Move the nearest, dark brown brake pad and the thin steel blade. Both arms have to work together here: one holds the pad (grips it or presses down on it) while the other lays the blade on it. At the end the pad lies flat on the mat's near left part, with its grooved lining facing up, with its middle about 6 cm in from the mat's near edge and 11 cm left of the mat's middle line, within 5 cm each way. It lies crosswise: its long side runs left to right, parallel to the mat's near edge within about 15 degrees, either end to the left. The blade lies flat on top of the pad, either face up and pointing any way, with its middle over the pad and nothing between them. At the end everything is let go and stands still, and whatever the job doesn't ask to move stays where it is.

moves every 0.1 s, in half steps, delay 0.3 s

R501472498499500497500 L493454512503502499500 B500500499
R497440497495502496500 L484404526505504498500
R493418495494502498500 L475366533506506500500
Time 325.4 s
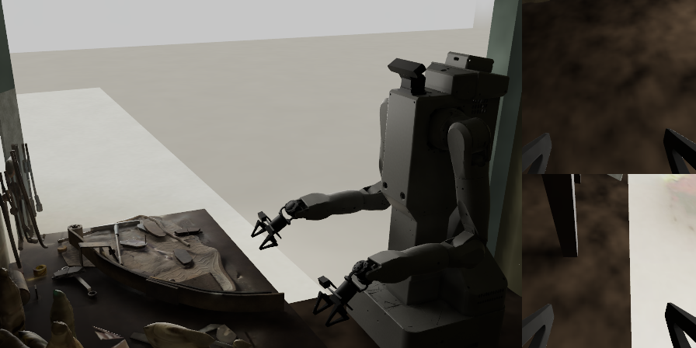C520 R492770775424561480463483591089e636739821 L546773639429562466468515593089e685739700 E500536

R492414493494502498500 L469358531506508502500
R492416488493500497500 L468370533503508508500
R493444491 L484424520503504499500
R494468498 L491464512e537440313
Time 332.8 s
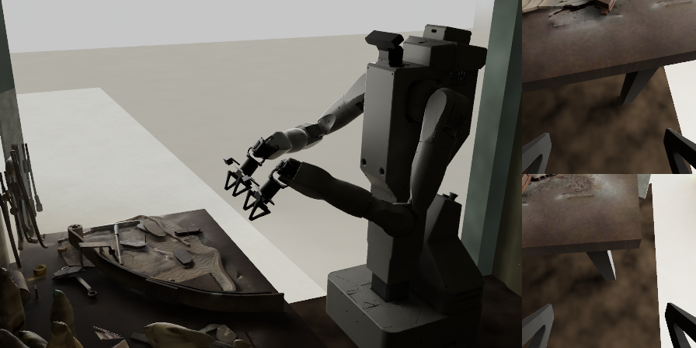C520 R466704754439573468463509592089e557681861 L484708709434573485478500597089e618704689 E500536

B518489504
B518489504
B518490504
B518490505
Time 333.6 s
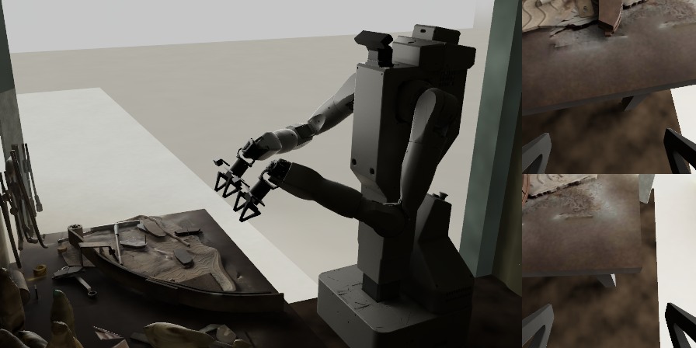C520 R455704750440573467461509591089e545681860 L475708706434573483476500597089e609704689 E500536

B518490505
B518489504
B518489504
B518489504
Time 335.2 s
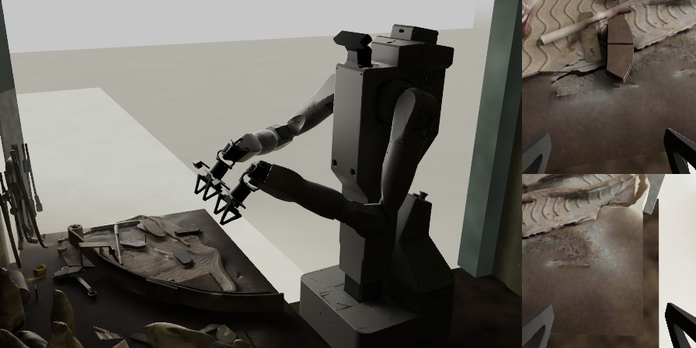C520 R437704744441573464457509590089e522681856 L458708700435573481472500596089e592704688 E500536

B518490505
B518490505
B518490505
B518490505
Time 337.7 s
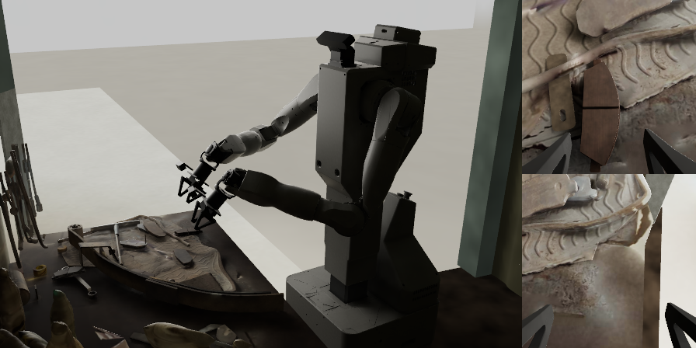C520 R422703738442573463455509589089e504680853 L436714699434574483474499597057e574700682 E500536

L501516498e502492479
L501512494
L498500490
L498498495
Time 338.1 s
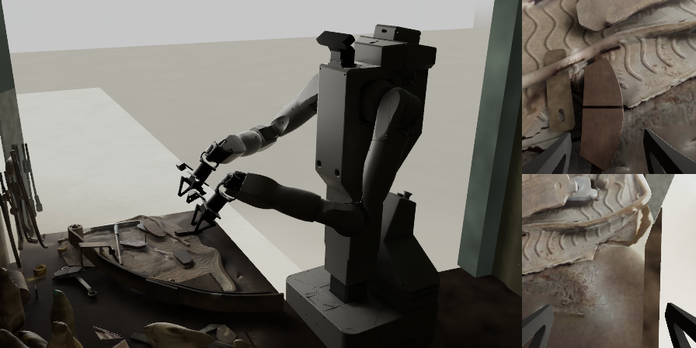C520 R422703738442573463455509589089e504680853 L436718700435574483474499597057e574700681 E500536

L498496499502500501460
L500498500502500501460
L501498498500500500460
L500498500500500500469
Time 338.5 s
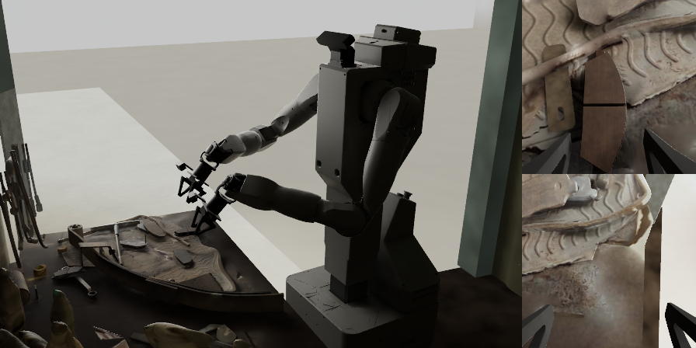C520 R422703738442573463455509589089e504680853 L436719699435574483474500597051e574699679 E500536

L500498500500500500469
L500498500500500500469
hold
hold
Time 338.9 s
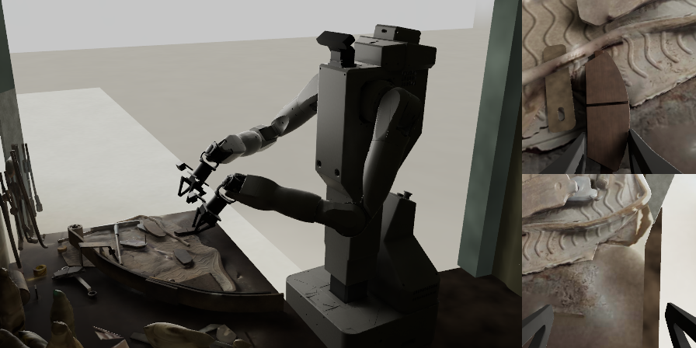C520 R422703738442573463455509589089e504680853 L436719699434573483474499597032e574699679 E500536

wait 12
L500496500
hold
hold
hold
hold
L508484502500502500490
L518470505500504500490
L517450498500520500490
Re484474514 L509432487501534503490
Re480470516 L504430459498538504490e503430363
R494492506 L503438434494536506490e504410344
R487484507 L507454418495540504490e511390334
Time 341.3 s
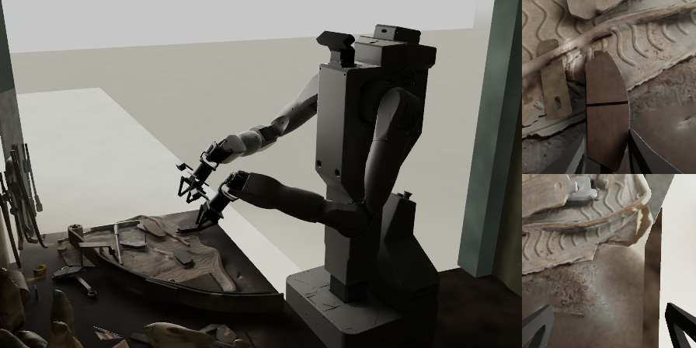C520 R423704737443573463455510589089e504680853 L440716701435575491484498599032e576698675 E500536

L513464407496544503490e522378335
R509508496e485478510 L509470419496530503490e517394371
R512504470499500497471e481490485 L509470407495532504490e518384376
R508494447500502500471 L506470399495536504490e517378387
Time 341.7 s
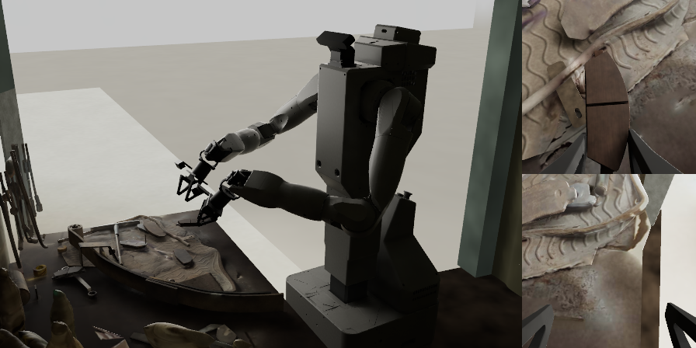C520 R421702738442572462455510589089e502678854 L441709695434574507507497600032e577686653 E500536

R507486427499502502483 L505472394495540504490e519380401
R526496409 L505472392495540504490e515388417
R528502413 L506472395497542505490e512398434
R520502420 L505472396497542505490e507412449
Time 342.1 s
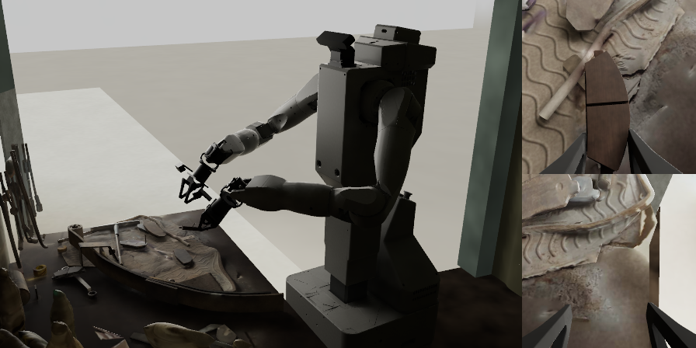C520 R422703732441573465456508590058e499678849 L445709682438574525533496594032e580667632 E500536

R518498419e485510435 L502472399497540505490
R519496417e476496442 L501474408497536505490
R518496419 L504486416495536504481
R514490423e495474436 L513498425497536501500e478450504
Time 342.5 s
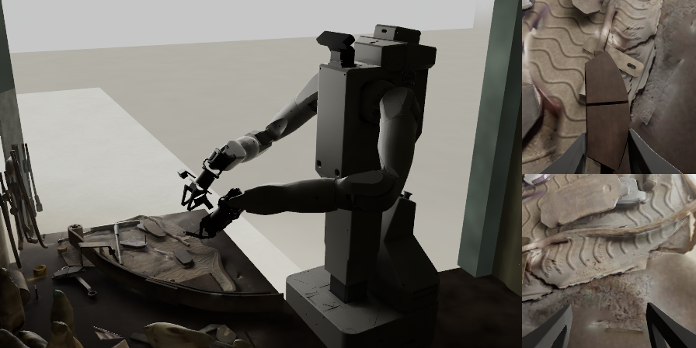C520 R427705716443573464455509589059e498682836 L448708666447573543560496580020e581652622 E500536

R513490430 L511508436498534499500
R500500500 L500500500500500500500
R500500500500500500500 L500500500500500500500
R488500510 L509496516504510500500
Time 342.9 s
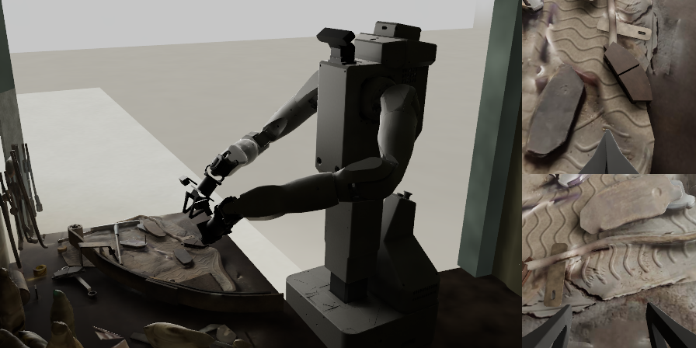C520 R430706704442573463455509589059e496681827 L450706650456572553576499564000e580643620 E500536

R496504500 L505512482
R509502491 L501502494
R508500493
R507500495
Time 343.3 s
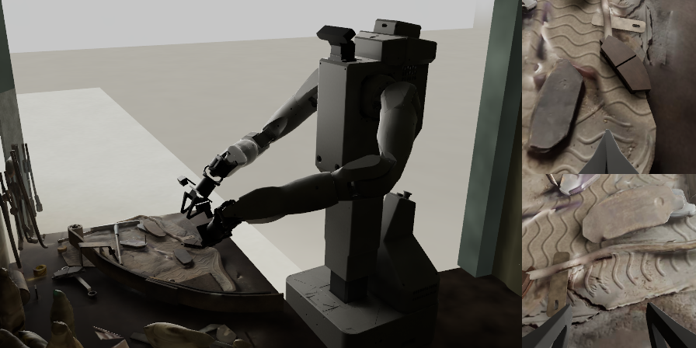C520 R428706703441573464456508589059e496680824 L450707649457571555578500562000e579642621 E500536

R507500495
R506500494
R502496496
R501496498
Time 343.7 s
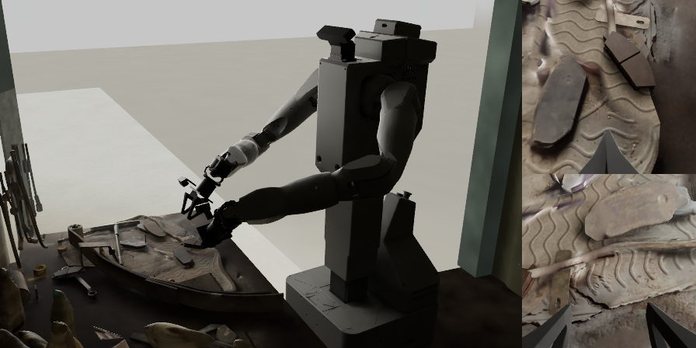C520 R429706703442573464455508589059e496680824 L450707649457572555578499562000e579642621 E500536

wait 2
L495502522500484500540
L490506540501468498540
L494510562503462499540
L499518565502464496530
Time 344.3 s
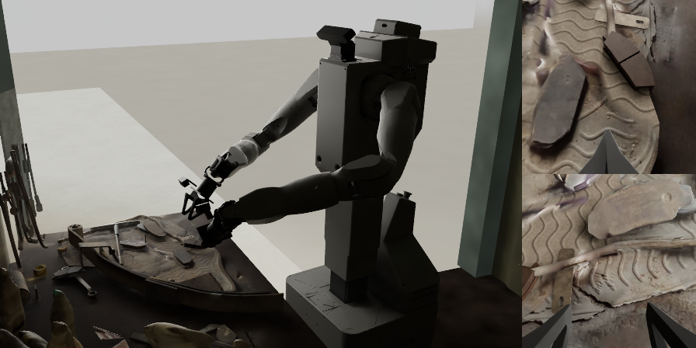C520 R429706702442573463455509589059e496680824 L450707649456572553577500564004e580643621 E500536

L505516546502480496517
L501510537503482499508
L492504527500476500500
L493498537503476499500
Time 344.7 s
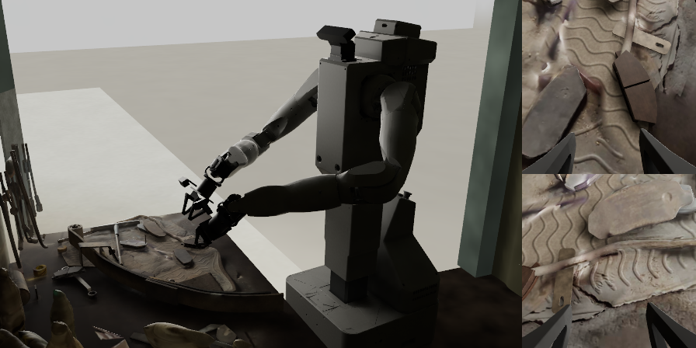C520 R429706702442573463455509589059e496680824 L448708658445573541559500581053e583647621 E500536

L503506533504488497500
L502510530503492499500
L496504525502490501500
L495502522502488501500
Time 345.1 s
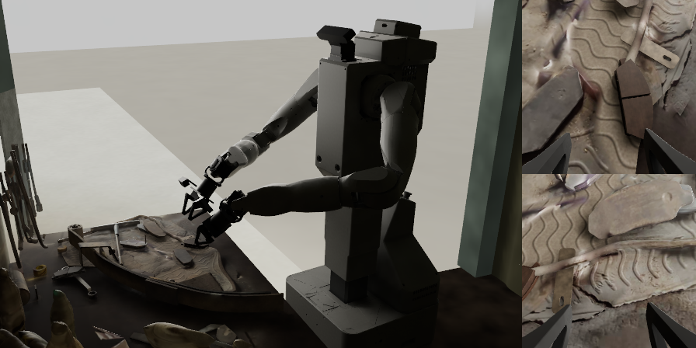C520 R430706702442573463455509589059e496680824 L447709662439573531545500589057e585652623 E500536

L496502528503490499500
L497504526503490499500
L498502524503490499500
L498502521501490498500
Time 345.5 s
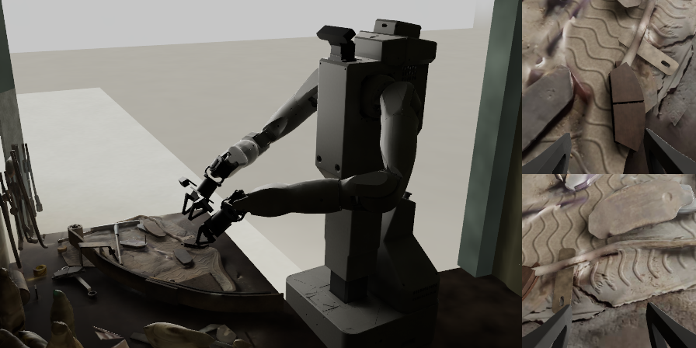C520 R430706702442573463455509589059e496680824 L446710665437573526538500592057e585656625 E500536

L499502518e492496502
L498500512e494490499
L497496505
L491486500
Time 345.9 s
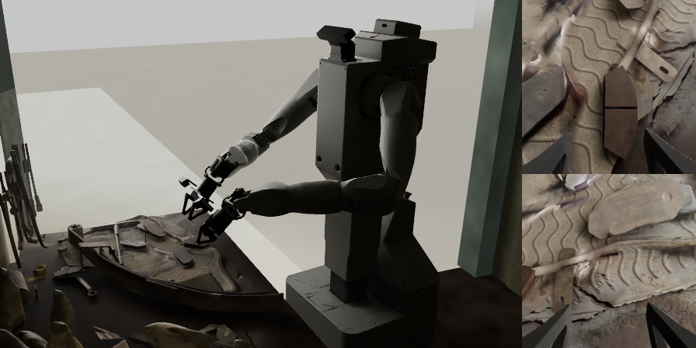C520 R430706702442573463455509589059e496680824 L446711667436574522532500595057e585658627 E500536

L493488501
L496492500
L497494501
L498496499
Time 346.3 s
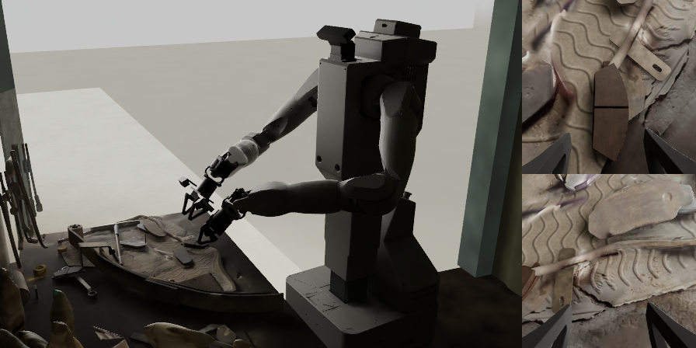C520 R430706702442573463455509589059e496680824 L447712669437574522533499595057e584658627 E500536

L498496499
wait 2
L496502503
L493506505
L492508507
L493510510
L493510510e487490500
L494510506e488486498
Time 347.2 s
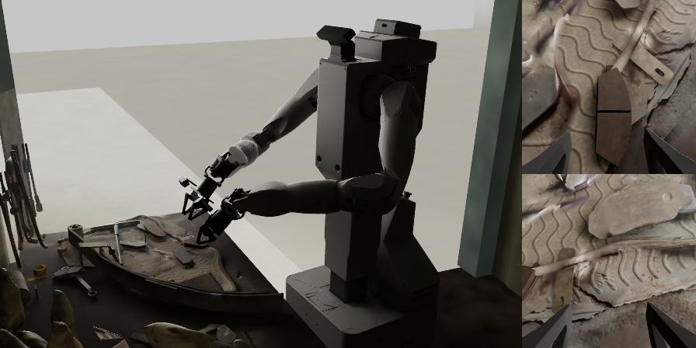C520 R430706702442573463455509589059e496680824 L445712669436574522532499595057e584658627 E500536

L493508505
L488504505
L492508507
L496512507
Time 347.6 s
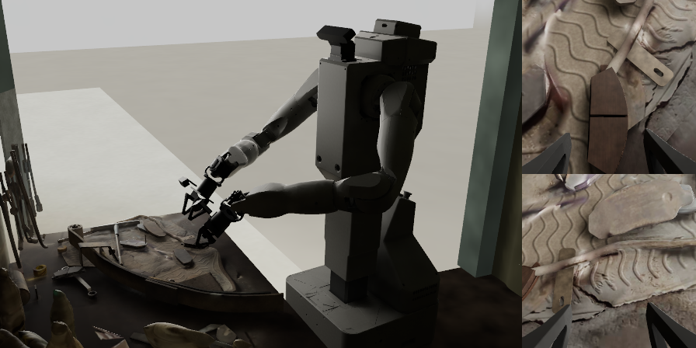C520 R430706702442573463455509589059e496680824 L445714670437574522532499595057e582657627 E500536

L498516504
L501516503
L503516504e496492498
L503518506e496492498
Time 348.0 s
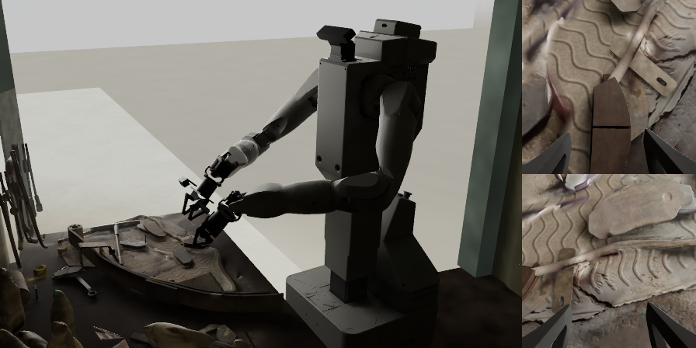C520 R430706702442573463455509589059e496680824 L442714670436573522532499595057e580657628 E500536

L503518504
L498510499
L498510499
L501512503
